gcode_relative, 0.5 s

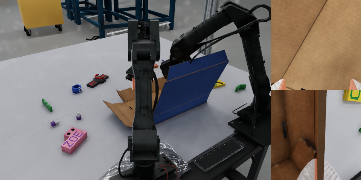R 223 -187 79, -3 -63 -77, -4 -77 63, 3. L 359 51 78, -1 -3 -100, -87 -49 3, 63. Camera -404 589 625, 71 -48 -51, -56 -83 0

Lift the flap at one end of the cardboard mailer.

T1 G91 G1 X0.0 Y0.0 Z0.0 A0.0 B0.0 C0.0 S0.3
T2 G91 G1 X27.9 Y-14.9 Z-2.8 A0.3 B0.3 C-14.3 S63.6
